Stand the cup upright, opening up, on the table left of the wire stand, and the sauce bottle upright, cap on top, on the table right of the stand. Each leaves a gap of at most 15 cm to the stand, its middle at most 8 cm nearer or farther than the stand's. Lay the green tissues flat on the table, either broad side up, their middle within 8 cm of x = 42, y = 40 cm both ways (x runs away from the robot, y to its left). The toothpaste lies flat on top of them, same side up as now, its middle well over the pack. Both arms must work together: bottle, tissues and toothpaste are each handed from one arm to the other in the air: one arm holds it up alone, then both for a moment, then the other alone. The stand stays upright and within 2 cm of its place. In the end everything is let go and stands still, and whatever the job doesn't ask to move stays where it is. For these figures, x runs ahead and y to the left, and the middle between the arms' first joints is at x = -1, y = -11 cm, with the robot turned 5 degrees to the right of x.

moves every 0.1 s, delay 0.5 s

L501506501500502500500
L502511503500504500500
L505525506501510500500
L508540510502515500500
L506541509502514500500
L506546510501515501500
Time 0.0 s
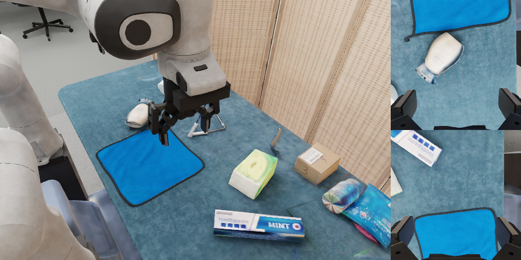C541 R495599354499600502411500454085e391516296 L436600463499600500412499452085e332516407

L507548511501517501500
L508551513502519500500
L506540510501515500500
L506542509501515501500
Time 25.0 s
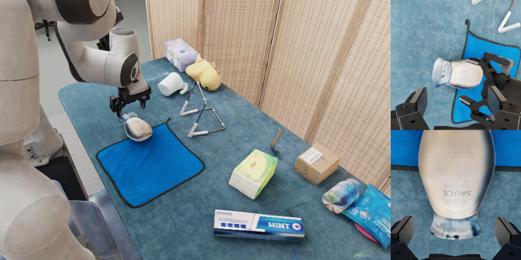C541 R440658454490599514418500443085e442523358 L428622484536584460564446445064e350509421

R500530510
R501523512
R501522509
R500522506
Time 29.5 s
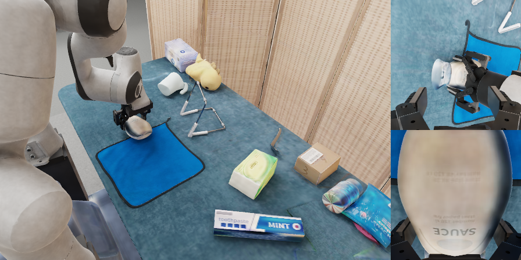C541 R440673454490599514419500442077e445530366 L428622484536584460564446445064e350509421

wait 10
R500499500501500501490
R500499500502500502490
R499497500504499504490
R499497500506499506490
R499496499508499507490
R499496497510499508490
R498496497511498509490
R497496497512498510490
R497495498513498511490
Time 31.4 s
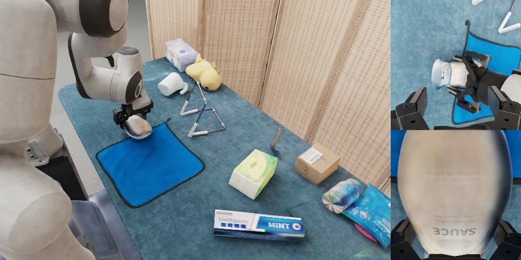C541 R440672454488598515419499441077e447530365 L428622484536584460564446445064e350509421

R497494499514499512490
R497493499515499513490
R496492500515499513490
R495491501515500513490
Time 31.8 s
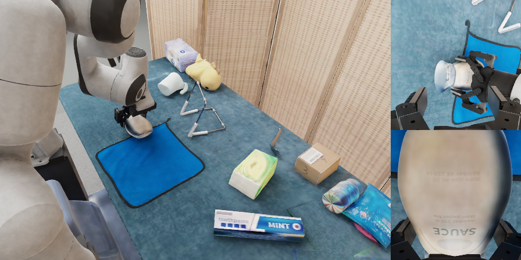C541 R440669454480596521421496439077e453530361 L428622484536584460564446445064e350509421

R495490502515500513490
R494488504516500514490
R495486505516500514490
R496484507517500515490
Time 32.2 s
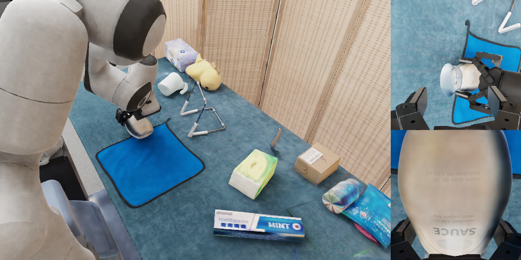C541 R441666453469590530423495437077e464532354 L428622484536584460564446445064e350509421

R497481509517499515490 L501500498
R498478510517499515490 L505498492499500500500
R499476511517499515490 L509497485498500499500
R499474511517499515490 L516495473497500498500
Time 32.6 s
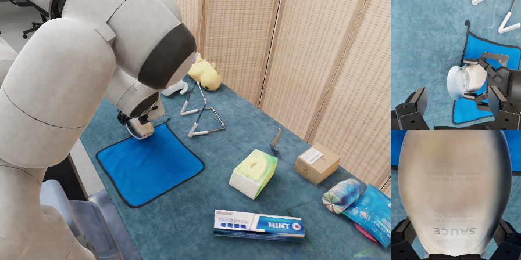C541 R441663452459583538425493434077e477537345 L428622484536584460564446445064e350509421

R499472511517498515490 L521494464497500498500
R497477510513499512490 L517495470
R498477511512499512490 L517497471498499500500
R498478512512499511490 L516499474
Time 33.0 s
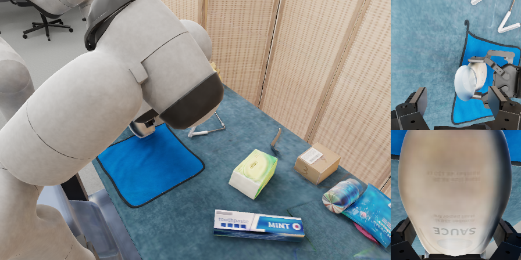C541 R443659452450573546427492433077e488546336 L428622483537584460563446444064e349509420

R499479512511499510490 L515500475498498500500
R499482511509500508490 L511501481
R499483510509500508490 L509503485
R499483510509499508490 L508505488
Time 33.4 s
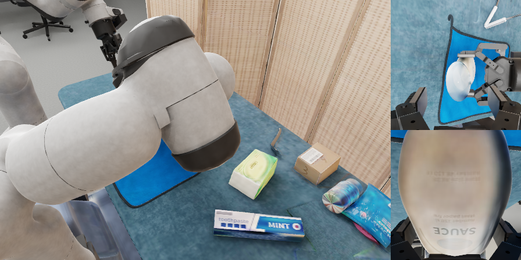C541 R445654453442562553428492431077e496555326 L434620475538582457561443445064e347509419

R499482509509499508490 L509505488
R500483509509500508490 L508505489500498501500
R499485508507500506490 L506504492
R499485508508500507490 L505504494
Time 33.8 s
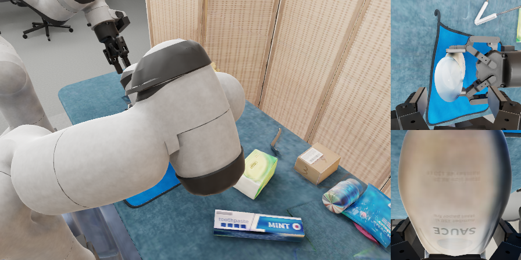C541 R446651454438555556430492429077e499561322 L438620468539580455560441446064e346510417

R499484508508500507490 L504504496
R500483508508500507490 L504504496
R500484508508500507490 L503503497
R500484507507500506490 L503502498
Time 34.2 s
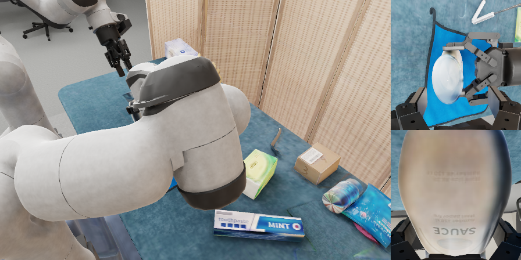C541 R447648455435550557431492428077e501566319 L440622465540580455560440447064e346510417

R499486507507500505490 L502501498
R498487507506500505490 L502501499
R497489506505500504490 L502501499
R497490506504500504490 L502501499
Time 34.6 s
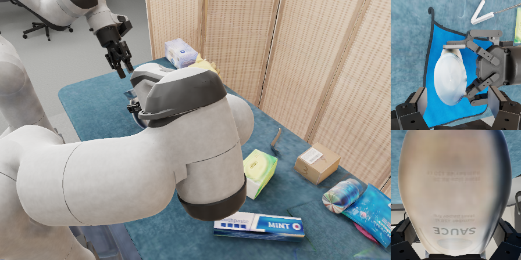C541 R447647455433546558431492428077e502569317 L440623464540580455560440447064e346510417

R497490505504500503490
R497490505504501503490
R497491505504501503490
R498494503502501503490
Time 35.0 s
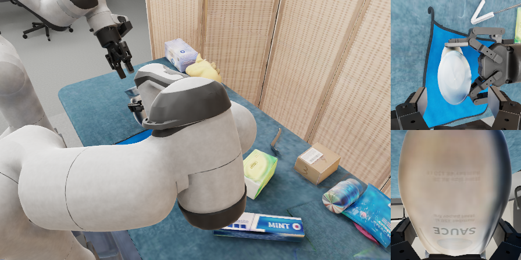C541 R448645456432543559432492427077e503572315 L441623464540580456560440447064e346510417

R498497502
hold
hold
hold
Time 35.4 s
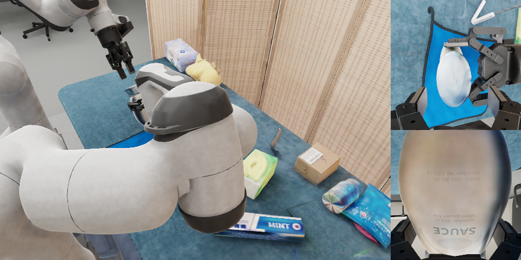C541 R448644456431541560432493427077e503574315 L441623463540580456561441447064e346510417

hold
hold
R501502500
R501502500
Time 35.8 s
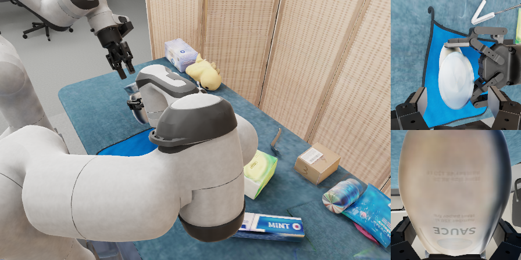C541 R447643457430538561432493427077e504577314 L441623463540581456561441448064e346510417

R501502500
R501502500 L501502498501501501500
R500502499 L503504497502501502500
R500502499 L507510493504501504506
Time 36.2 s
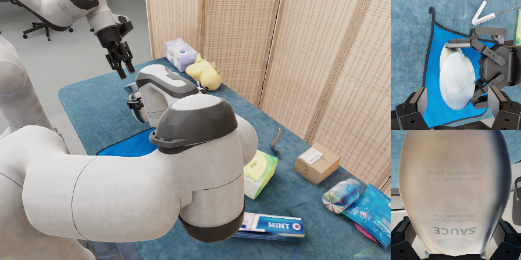C541 R447642457430537561432493427077e504577314 L441623464540581456562441448064e346510417

R500502500 L510515490505500505506
R499502500 L513522486504500505500
R499502500 L515525484503499504500
R499502500 L513522486502500503500
L511521489
L510518491
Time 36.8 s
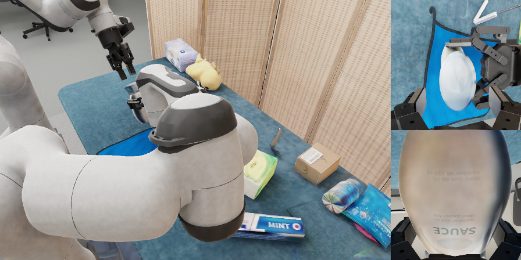C541 R448642457431538561432493427077e503577314 L442624463538582458562443446068e347510417

L510516493
L509514493
L508511494
L507509495
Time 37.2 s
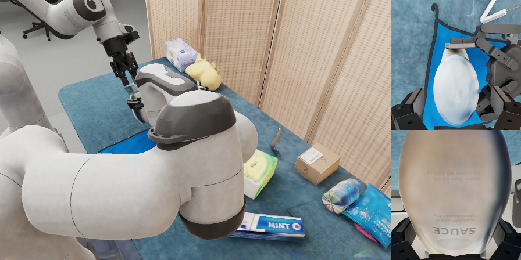C541 R447642457431539561432493427077e503576314 L445631459535585461564448444070e351509419

L507508495
L507508495
L507508495
L506506496
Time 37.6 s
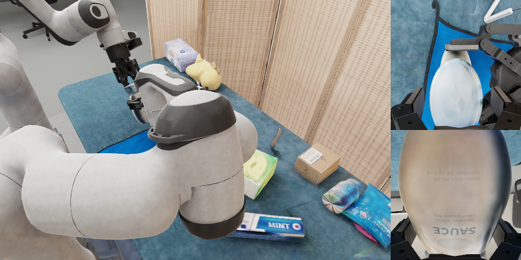C541 R447643457431539561432493427077e503576314 L447635457534585461566448445070e355508421

L505505497
L505502498
L505501498
L505500498
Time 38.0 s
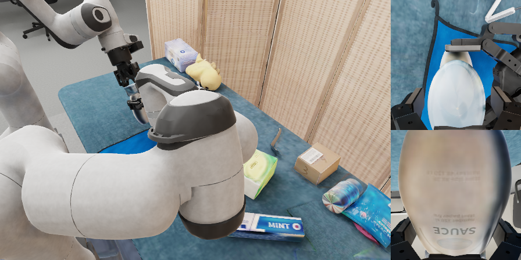C541 R448643457431539561432493427077e503576314 L448638456534585461566448445070e357508423

L505500498
L504500499
L503500500
hold
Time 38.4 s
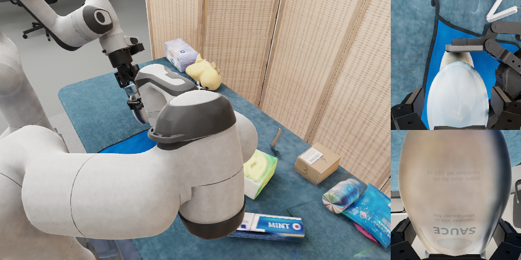C541 R447643457431539561432493427077e503576314 L448639455534585461566449445070e358508423

L501499502
L501499502
L501499502
hold
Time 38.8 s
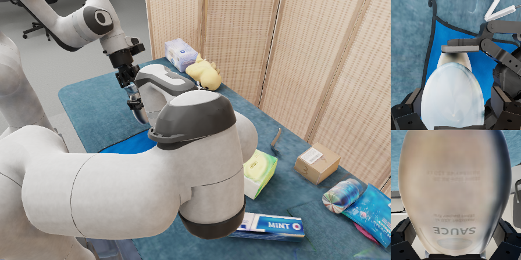C541 R447643457431539561432493427077e503576314 L449639454534586461565449444070e359508424

hold
hold
hold
hold
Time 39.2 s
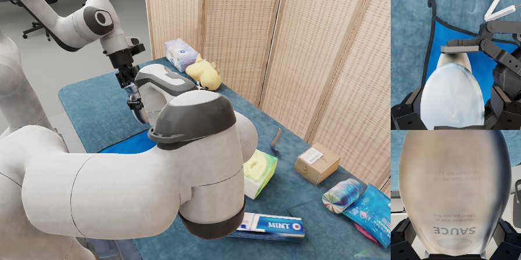C541 R447643457431539561432493427077e503576314 L449639454534586461565449444070e359508424

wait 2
L500501500
hold
L501503501
L501505501
L502505501
L502505502
L501504502500499500460
L501502502501499500460
